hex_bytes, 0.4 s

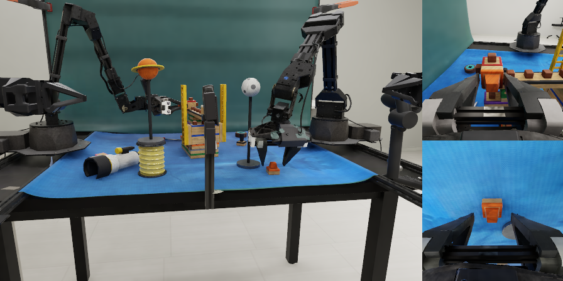R 175 239 781, -2 96 27, -100 0 -6, 52. L -104 113 1097, 95 -2 31, 31 0 -95, 31. Camera 274, 0 22 98, 100 0 0

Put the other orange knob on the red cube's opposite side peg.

80680088780080080019F800800800800800800A67
